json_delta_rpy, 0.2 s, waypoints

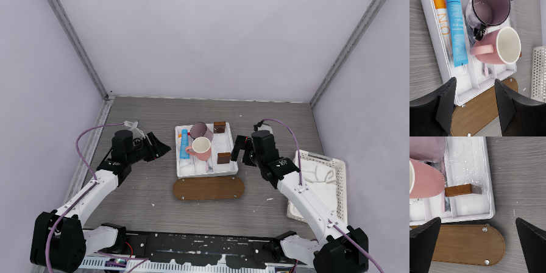R 325 -160 172, 72 20 -66, 1 -96 -28, 89. L 341 161 158, 73 -52 -45, -9 -72 69, 47. Camera -92 -22 942, 54 2 -84, 5 -100 0

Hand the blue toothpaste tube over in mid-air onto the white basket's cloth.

{"left": {"position": {"x": 39.8, "y": -13.3, "z": -0.5}, "rotation": {"roll": 10.4, "pitch": 6.7, "yaw": -0.5}, "grip": 0.46}}
